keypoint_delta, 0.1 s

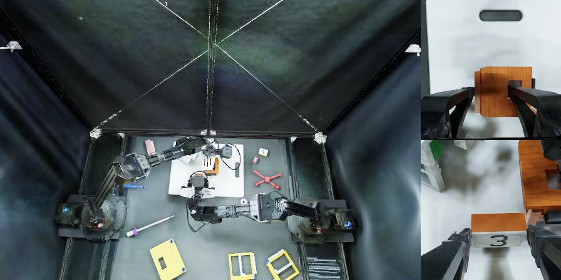R -26 1202 359, 2 50 87, 100 2 -3, 40. L 37 1199 440, 25 97 -1, -4 0 -100, 48. Camera 1254, 2 91 42, 100 -3 0

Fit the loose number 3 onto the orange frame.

R506500503539502498460500500 L501491499504499547501498457
